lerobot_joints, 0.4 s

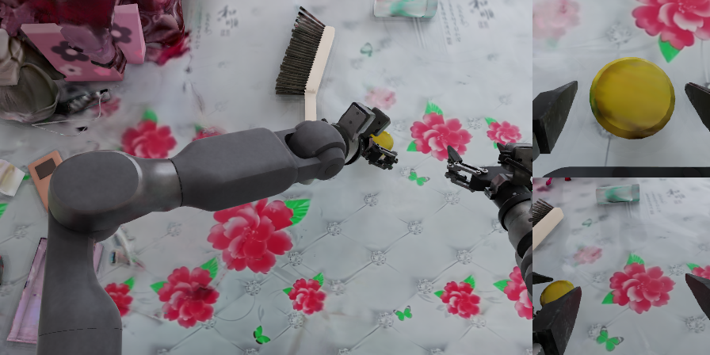R joints -85 7 46 127 95 -20 36, 540 -330 172, 88 5 -47, 6 -100 0, 88. L joints 149 83 -98 -74 -107 20 -16, 631 -195 39, 48 -54 -69, -75 -66 0, 87. Camera 154 2 855, 43 6 -90, 3 -100 -6
{"right_j1.pos": -84.6, "right_j2.pos": 6.9, "right_j3.pos": 46.1, "right_j4.pos": 127.0, "right_j5.pos": 95.2, "right_j6.pos": -19.7, "right_j7.pos": 36.1, "right_grip.pos": 100, "left_j1.pos": 148.7, "left_j2.pos": 83.0, "left_j3.pos": -97.6, "left_j4.pos": -74.1, "left_j5.pos": -107.2, "left_j6.pos": 20.3, "left_j7.pos": -15.6, "left_grip.pos": 98}

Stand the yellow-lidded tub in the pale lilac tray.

{"right_j1.pos": -84.6, "right_j2.pos": 6.9, "right_j3.pos": 46.1, "right_j4.pos": 127.0, "right_j5.pos": 95.2, "right_j6.pos": -19.7, "right_j7.pos": 36.1, "right_grip.pos": 100, "left_j1.pos": 149.8, "left_j2.pos": 83.3, "left_j3.pos": -98.1, "left_j4.pos": -73.2, "left_j5.pos": -106.2, "left_j6.pos": 20.3, "left_j7.pos": -15.4, "left_grip.pos": 100}
